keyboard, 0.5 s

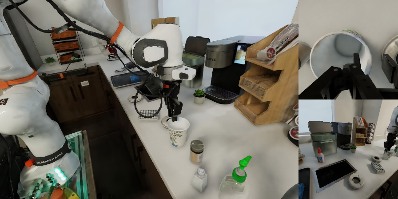R 65 369 493, 1 100 -9, -26 9 96, 36. Camera 484, -4 49 87, 100 9 0

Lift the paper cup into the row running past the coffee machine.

> f6 x1
